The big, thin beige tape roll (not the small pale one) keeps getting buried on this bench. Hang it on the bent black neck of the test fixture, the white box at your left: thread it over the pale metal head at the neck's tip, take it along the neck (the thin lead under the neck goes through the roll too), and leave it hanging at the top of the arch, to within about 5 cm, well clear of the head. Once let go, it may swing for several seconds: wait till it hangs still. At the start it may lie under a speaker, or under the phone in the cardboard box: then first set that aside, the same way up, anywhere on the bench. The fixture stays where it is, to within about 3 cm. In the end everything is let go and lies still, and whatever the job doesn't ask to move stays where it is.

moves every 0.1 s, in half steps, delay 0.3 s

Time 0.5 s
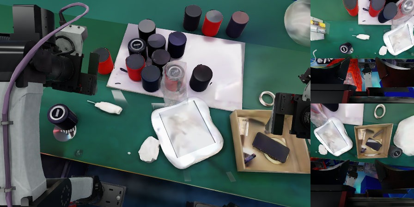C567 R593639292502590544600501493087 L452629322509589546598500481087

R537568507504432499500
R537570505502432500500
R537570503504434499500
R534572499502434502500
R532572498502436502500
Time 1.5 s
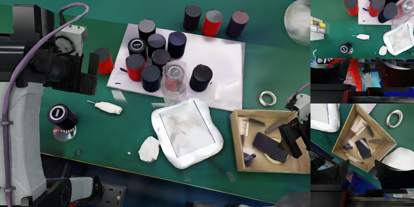C567 R612666290476591535581499558087 L452629322509589546598500481087

R503538494499472508500
R499534492499474508500
R497528492499478506500
R497528490497480506500
R496528488497482508500
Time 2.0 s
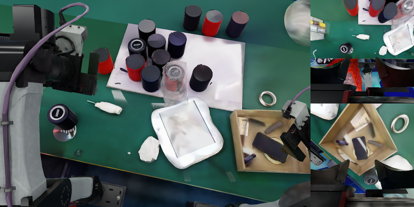C567 R616673291471591530567498574087 L452629322509589546598500481087

R496528486495484509500
R494522485495488509500
R492522487495488507500
R494522487493488507500
R492522485493490509500
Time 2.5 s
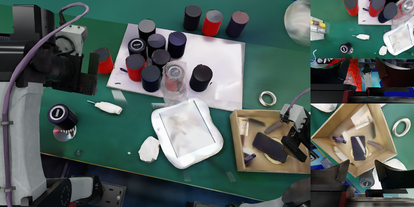C567 R618677291468591528559496580087 L452629322509589546598500481087

R492520483491492509500
R490512483493496507500
R490508483493496507500
R490508483493498507500
R489508481493498507500
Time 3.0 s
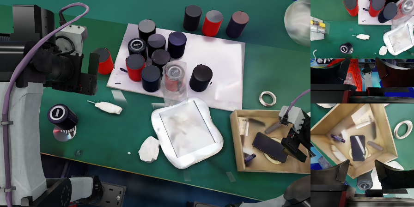C567 R619679292467591526555496583087 L452629322509589546598500481087

R487508482493498507500
R488508484493500507500
R486506486493500507500
R488504489495500507500
R493500493
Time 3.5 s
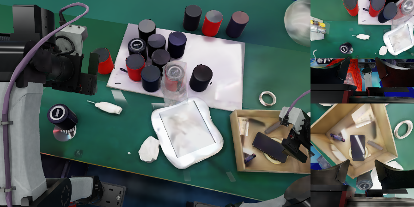C567 R619679291466591526554496584087 L452629322509589546598500481087

R495500495
hold
hold
hold
hold
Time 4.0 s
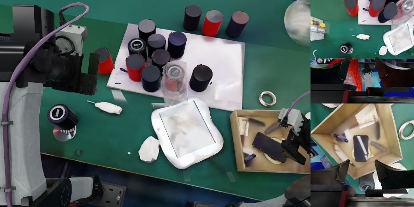C567 R617680289464590523554500584087 L452629322509589546598500481087

R488526504
R478552505
R485546510
R501538522507502489500
R510532531510502486500
R508536527509504489500
R512524527509504489500
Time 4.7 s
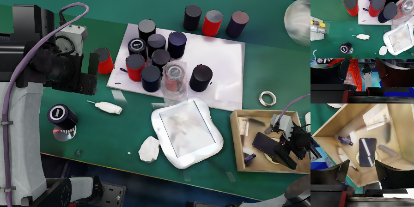C567 R613688286459589519554507584087 L452629322509589546598500481087

R516520526509504489500
R515520524509504491500
R513522522507504491500
R511522521505504493500
R511520521505504493500
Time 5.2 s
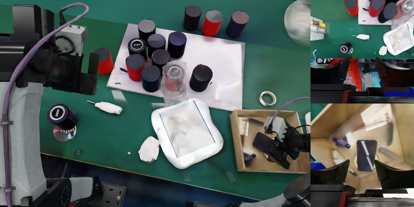C567 R612694287461590520553504584087 L452629322509589546598500481087

R511518521505504493500
R511522519505504493500
R511528519505504493500
R511528519505504493500
R511528519503504495500
R511528519503504495500
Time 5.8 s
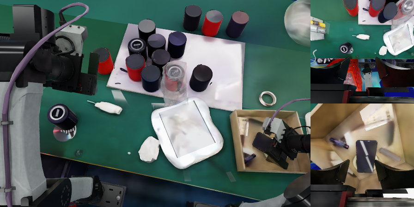C567 R612696287462590521554503584087 L452629322509589546598500481087

R511528519503504495500
R511528519503504495500
R511528519503504495500
R511528519503504495500
R511528519503504495500
R511528519503504495500
R511528519503504495500
R511528519503504495500
R511528519503504495500
R511528519503504495500
R509528519503504495500
R506510511502502498500
R503492504
R506490513
R509490523503502495500
R509490523503502495500
R511492525503504495500
R511496525503504495500
R511502525503504495500
R512508527503502495500
R511508525503502495500
R511514523503504495500
R511518523503504495500
R511522521503504495500
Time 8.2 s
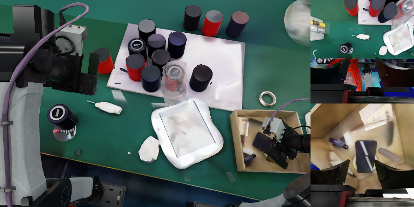C567 R612696287462590522554502584087 L452629322509589546598500481087

R511524521503504495500
R511524521503502495500
R511524521503504495500
R509518519
R508508517503504495500
R508508517503504495500
R508508517503502495500
R508506517505502495500
R508506517505500495500
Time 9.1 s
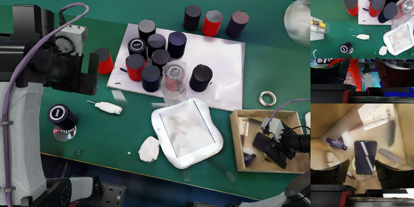C567 R613698288462590521554503584087 L452629322509589546598500481087

R508508517505500495500
R508506517505500495500
R508506517505500495500
R508508517505500495500
R508506517505500495500
R508508517505500495461
R508508517505500495461
R501506508502502498477
R498504502500502500484
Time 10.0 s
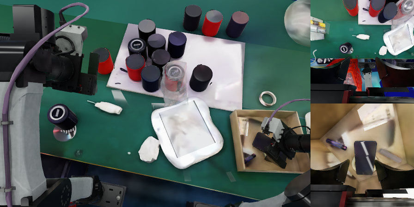C567 R613698289463590522554502584079 L452629322509589546598500481087

R498504502500502500483
R499504504500502500483
R499476504
R498448502
R488410504500500502490
R480374503
R448362501505496503490
R412364492507496507490
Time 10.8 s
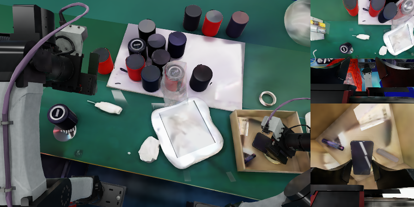C567 R614698290464590523555501584066 L452629322509589546598500481087

R389384487507496509490
R385408485508496513490
R384432481506498515490
R415448481504502516490
R417450487506502513490
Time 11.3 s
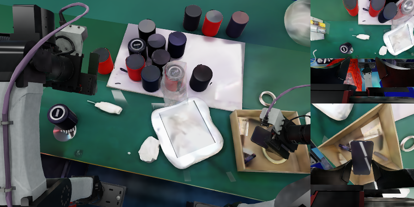C567 R604682292463590523550499586066 L452629322509589546598500481087

R414448491508502511490
R398446490510500511490
R419446495511500509490
R423450496511502509490
R419454497511504509490
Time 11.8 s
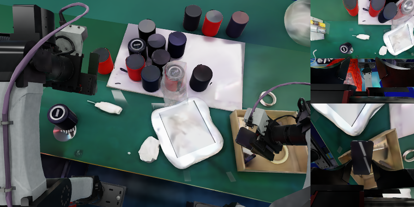C567 R588678290458588520548503588066 L452629322509589546598500481087

R404458495511502509490
R425456500513502508490
R430456505515504508490
R424460508515504508490
R410462506515502506490
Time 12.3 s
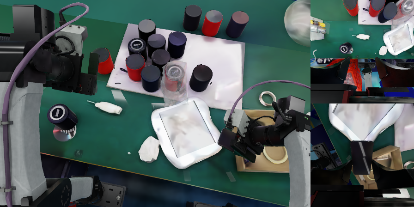C567 R571675288455587518544504590066 L452629322509589546598500481087

R428460508515504506490
R435462509515506506490
R431466511515506506490
R415466510515504504490
R437464511515504504490
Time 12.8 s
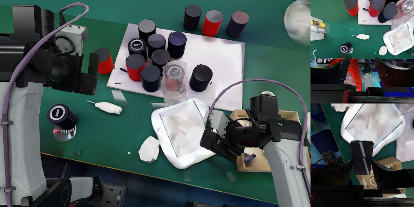C567 R556673288453586518542504591066 L452629322509589546598500481087

R441466514514508502490
R438468519516508502490
R422470517516506502490
R440468516517506504490
R442468522519510504490
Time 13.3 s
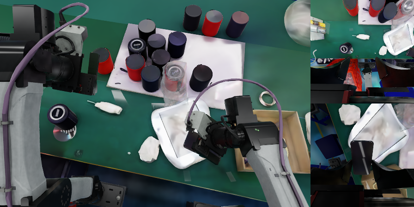C567 R541673286451586515540506592066 L452629322509589546598500481087

R437470525519508504490
R419474525519506504490
R437474527517506504490
R438476533515508504490
R430474536517508506490
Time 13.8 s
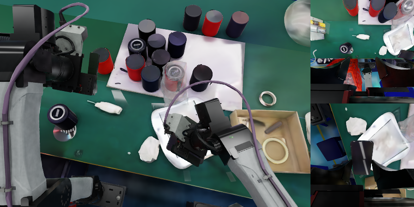C567 R527673285452587515537505593066 L452629322509589546598500481087

R412470538519506506490
R425460540521504509490
R422454549524506511490
R414452552524506511490
R398458552524504511490
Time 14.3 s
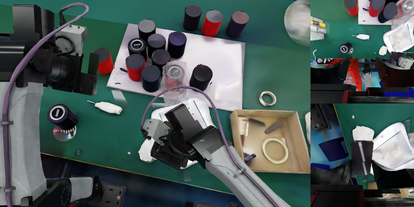C567 R514678282456589510535507593066 L452629322509589546598500481087

R415456546522502513490
R418458548520504513490
R414458550520506511490
R396462552520504511490
R411460544520502511490
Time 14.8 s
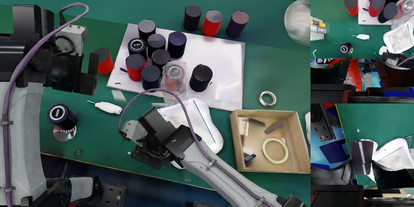C567 R501681283458590510534506594066 L452629322509589546598500481087

R415464544518502512490
R414466548518504512490
R398474550517502510490
R415470542516502512490
R417474544515502510490
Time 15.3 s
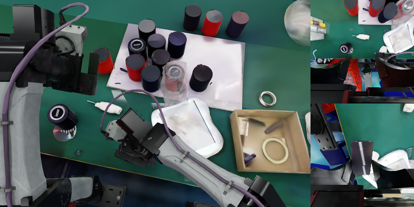C567 R488685285460591509533505594066 L452629322509589546598500481087

R418476548515502510490
R406484551515500508490
R419500539511500507490
R436502535511500507490
R450496535511502509490
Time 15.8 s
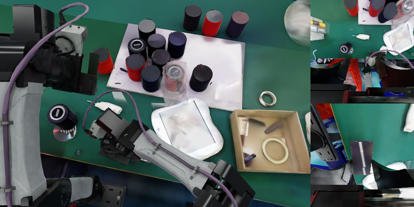C567 R474691288462592509531504595066 L452629322509589546598500481087

R455480538516502512490
R457474540518502516490
R461474538516502516490
R464480535516502514490
R470484532514502512490
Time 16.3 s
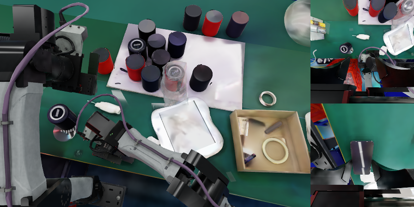C567 R468700289467594506530505595066 L452629322509589546598500481087

R476488530514502510490
R479490525511502509490
R483494523511502509490
R485498520509502507490
R487496520509502507490
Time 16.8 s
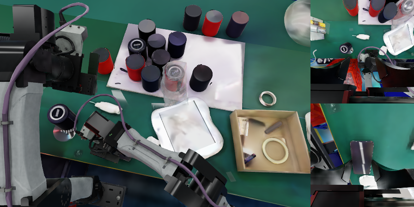C567 R465701291463593508530503595066 L452629322509589546598500481087

R487496520509502507490
R487496520509502507490
R487496520509502507490
R487496520509500507490
R487496520509500507490
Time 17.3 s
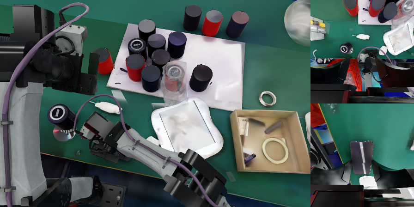C567 R465701291463593509531503595066 L452629322509589546598500481087

R487496520509500507490
R487496520509500507490
R487496520509500507490
R487496520509500507490
R487496520509500507490
R487496520509500507490
R487496520509500507490
R493498511505500503490
R500500500500500500490
R500500500500500500514
R500500502500500500514
R500500502500500500512
R503500508
R503500508
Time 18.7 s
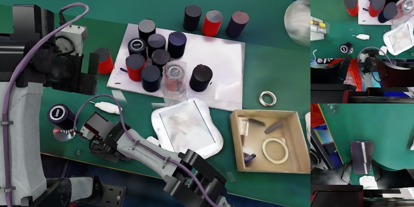C567 R465701290463593509531503595072 L452629322509589546598500481087

R503500508
R501500506
R505472505502502500500
R509442505
R532412500502512502495
R554380497505522505495
R582358497510532511491
R606352494514540512494
R608378495514540510491
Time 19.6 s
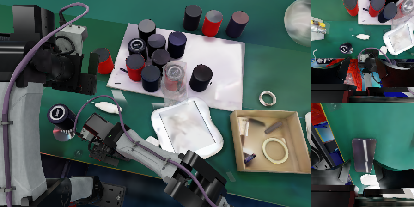C567 R467700289466594508532504595076 L452629322509589546598500481087

R600408496511536507494
R593430498509532505500
R566448499508524503500
R568446499509524505494
R573442500509524507494
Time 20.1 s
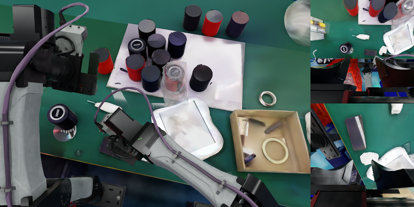C567 R486681287464592518551503586063 L452629322509589546598500481087

R591438498509526507500
R571440500511522505500
R568446499511520505495
R576454498508520503495
R594456495508524503500
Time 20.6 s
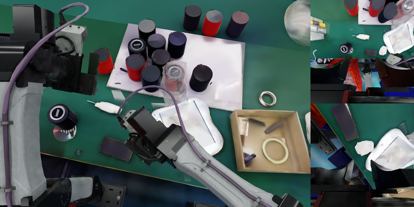C567 R500676286467591524563503577057 L452629322509589546598500481087

R574456496508520503500
R572458494509518505494
R578464493508518503494
R594466493506522503500
R569464491506514503500
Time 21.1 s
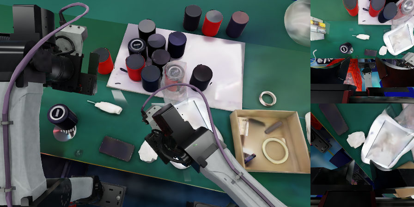C567 R513672286469591529572503569053 L452629322509589546598500481087

R567466491508510503495
R573472488506510503495
R589474488506512503500
R565472487506506503500
R559476486506504503495
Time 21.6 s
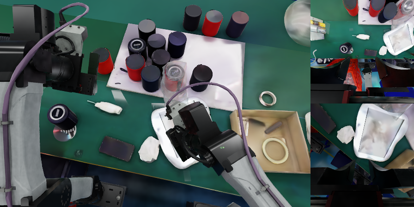C567 R529669287475590535583502556044 L452629322509589546598500481087

R563480485506504503495
R581482485506510503500
R561478486508504503500
R555480487508502503500
R559486488506504503500
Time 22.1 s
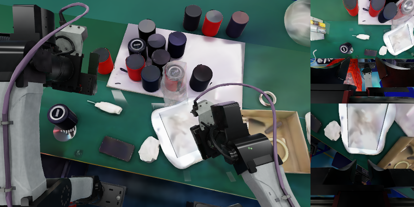C567 R546669287480591537590503543038 L452629322509589546598500481087

R575488488506508503500
R555486489508504503500
R551490491508502501500
R555494492508502501500
R572496494508508501500
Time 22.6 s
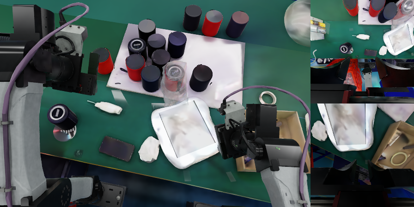C567 R562669286485591539596503529038 L452629322509589546598500481087

R552496497506504499500
R548502499506502499500
R555506503508504499500
R573510504508512499500
R558502510510508497500
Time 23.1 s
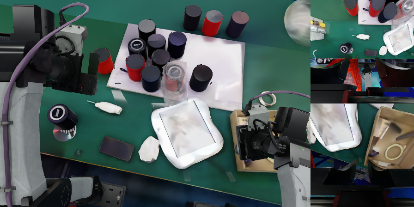C567 R576671285489591540598504518038 L452629322509589546598500481087

R557504517511506494500
R563508518513508492500
R577518516511516492500
R561510516511510492500
R555510519513508490500
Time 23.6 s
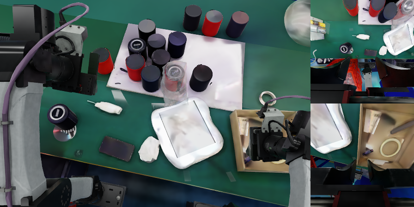C567 R588676283493592538600505506038 L452629322509589546598500481087

R551508517513508488500
R553510515511510490500
R549508516509510491500
R545502516509508489500
R536498513509506489500
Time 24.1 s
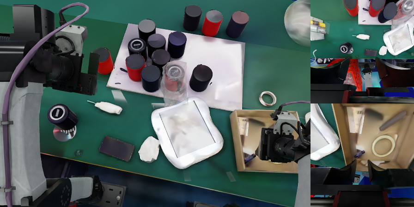C567 R598683283497592539600505494038 L452629322509589546598500481087

R532496510509506489500
R529496508507506489500
R529496508507508491500
R529496508505508491500
R529496508505508491500
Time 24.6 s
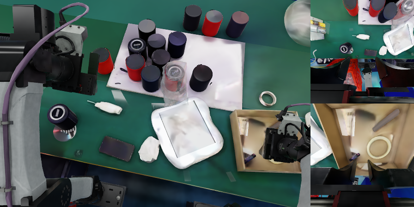C567 R603687284500592540599504489038 L452629322509589546598500481087

R525492507505506491500
R521488507505506491500
R517486506505504491500
R515486506505504491500
R515486504505504491500
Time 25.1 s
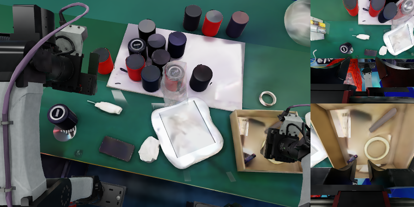C567 R606689285501592540599504487038 L452629322509589546598500481087

R513486504505504491500
R511486505505502493500
R508486503505502493500
R506486501503502495500
R504488501
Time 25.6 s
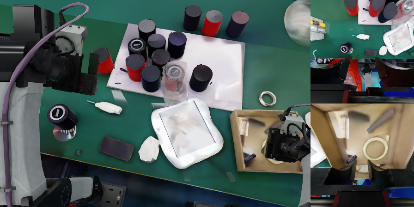C567 R607689285503592540599503486038 L452629322509589546598500481087

R502492502
R502494502
R502496502
R500496502
R500496502
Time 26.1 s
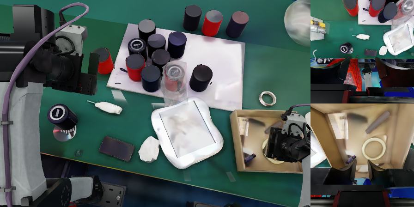C567 R608688285506591541599501484038 L452629322509589546598500481087

R500496502
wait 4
R511512523504498497500
R520526542505498495500
R522528543505500495500
R520542542
R515544536
R512542531
R507544521
R502544512
R497548505
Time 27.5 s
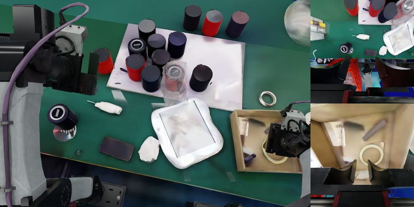C567 R611692291508590544599499484038 L452629322509589546598500481087

R492546499
R490544497
R492542499
R487542494493498505500
R480540487491498507500
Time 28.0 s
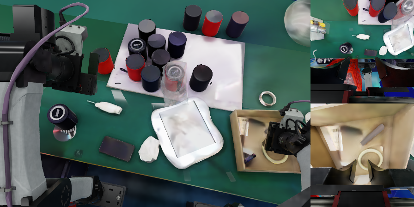C567 R613695293510589545599498483038 L452629322509589546598500481087

R477538483489498510500
R480534485491498507500
R482532488491498507500
R480532489491498507500
R482532488491498507500
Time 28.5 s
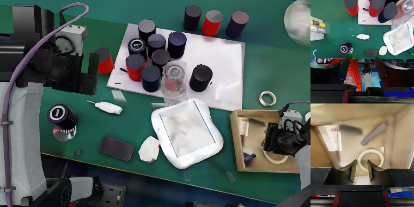C567 R613697293510589545599498483038 L452629322509589546598500481087

R482532488491498507500
R484528488493498507500
R491516493
R496506499
hold
hold
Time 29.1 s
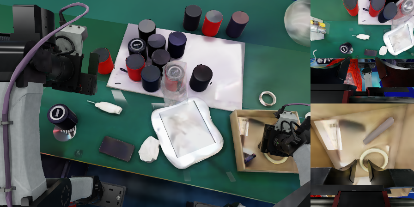C567 R611700291507591542599500484038 L452629322509589546598500481087

R500502500500498500463
R500502502500498500463
R498502500500498500482
R498502500500498500490
R498502500500498500490
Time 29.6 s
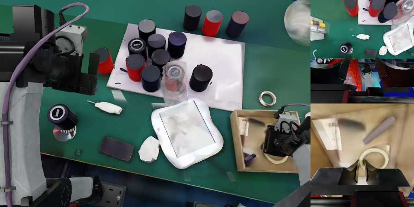C567 R611700291507591541599500484015 L452629322509589546598500481087

R498502500500500500490
R498474500
R498446500
R492408501500498500490
R489370508
R464358515505492495490
R431370511506490497490
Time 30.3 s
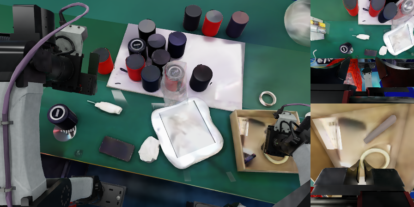C567 R610700291506592539599501484012 L452629322509589546598500481087

R407408502500490502490
R407434497498492502490
R417444501498496500490
R449452499
R452454502504504497490
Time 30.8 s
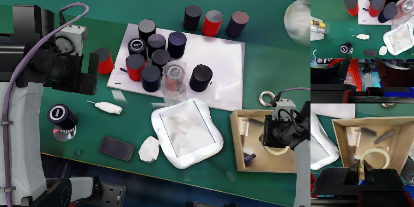C567 R598682295501591542600501495012 L452629322509589546598500481087

R446452505505504495490
R431450511505500495490
R449454509505502495490
R452460506505504495490
R449460511507504495490
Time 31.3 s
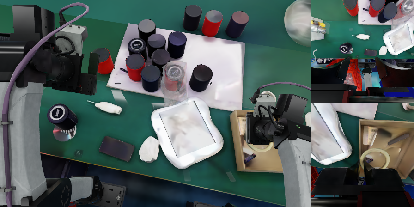C567 R583679297497592540600502503012 L452629322509589546598500481087

R431458515509500495490
R451458513510504497490
R455462514510506497490
R452462519512506496490
R433464523512500496490
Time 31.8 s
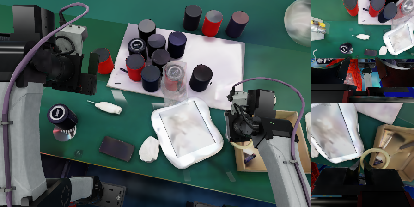C567 R567678298494593537599502511012 L452629322509589546598500481087

R453464523512502498490
R455470528512506498490
R450480533512506498490
R430486538512500498490
R449480539514502500490
